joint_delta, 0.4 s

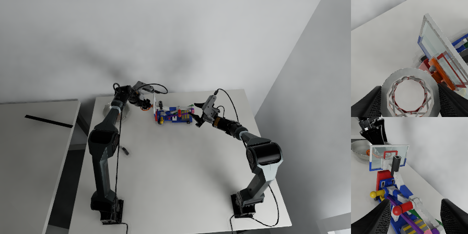R joints 7 99 -49 -65 -46 27, 419 -103 205, 64 72 -28, 77 -58 26, 56. L joints -10 123 -108 -18 53 28, 514 164 154, 42 -30 -86, -52 -85 4, 59. Camera -187 15 1029, 57 -2 -82, -4 -100 -1

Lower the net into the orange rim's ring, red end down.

R500500500500500500501 L499507515495481507459
